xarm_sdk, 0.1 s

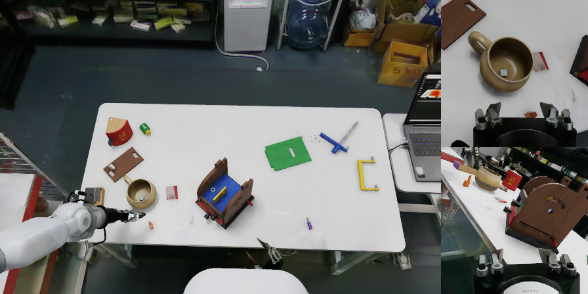R 335 -92 49, 76 58 -31, 65 -59 49, 61. L 433 320 76, 33 -39 -86, -18 -92 35, 68. Camera 48 -13 1338, 46 3 -89, 3 -100 -2
right.set_servo_cartesian([334.7, -92.3, 48.7, 122.2, -54.9, 100.1])
right.set_gripper_position(579)
left.set_servo_cartesian([433.3, 319.6, 76.4, 158.0, -22.1, -2.3])
left.set_gripper_position(645)

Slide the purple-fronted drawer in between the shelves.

right.set_servo_cartesian([334.8, -92.2, 48.7, 122.2, -54.9, 100.1])
right.set_gripper_position(588)
left.set_servo_cartesian([435.9, 354.7, 73.6, 162.3, -21.9, -0.7])
left.set_gripper_position(650)
